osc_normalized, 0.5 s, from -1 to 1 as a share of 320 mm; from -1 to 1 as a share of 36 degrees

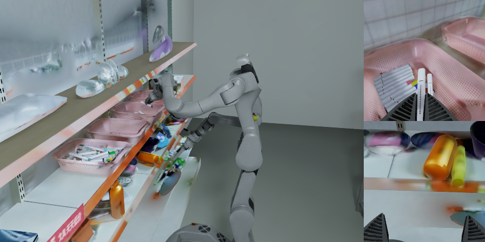R 284 -226 -230, 65 0 -76, 0 -100 0, 119. L 491 -246 146, 61 -52 -60, -65 -76 0, 11. Base. Camera -172 1832 803, 18 -92 -34, -98 -20 0

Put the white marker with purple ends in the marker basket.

[0.000, 0.000, 0.000, 0.000, 0.000, 0.000, -0.98, 0.000, -0.028, 0.008, -0.008, -0.006, -0.001, 1.00, 0.000, 0.000, 0.000]
